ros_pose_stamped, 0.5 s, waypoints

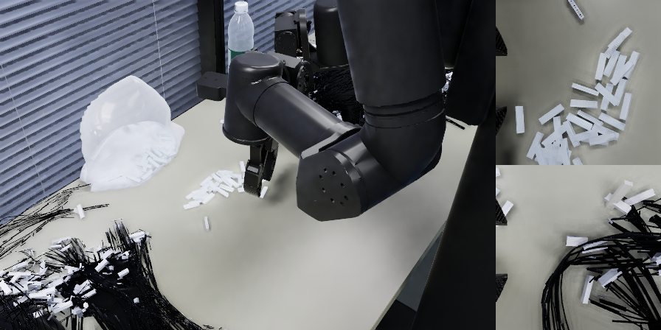R 269 -78 54, -1 1 -100, -81 -58 1, 42. L 212 72 67, 8 3 -100, 28 -96 0, 44. Camera -246 665 707, 49 -60 -63, -77 -63 0
right_pose: {position: {x: 0.2687, y: -0.0780, z: 0.0540}, orientation: {x: -0.890, y: 0.456, z: 0.008, w: 0.001}}
right_gripper: {position: 0.0420}
left_pose: {position: {x: 0.2115, y: 0.0722, z: 0.0667}, orientation: {x: -0.989, y: -0.139, z: -0.039, w: 0.007}}
left_gripper: {position: 0.0441}

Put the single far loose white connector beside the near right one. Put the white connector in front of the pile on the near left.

right_pose: {position: {x: 0.4227, y: -0.1049, z: 0.0481}, orientation: {x: -0.834, y: 0.552, z: -0.001, w: 0.002}}
right_gripper: {position: 0.0426}
left_pose: {position: {x: 0.2300, y: 0.0373, z: 0.0358}, orientation: {x: -0.987, y: -0.162, z: -0.006, w: 0.004}}
left_gripper: {position: 0.0427}
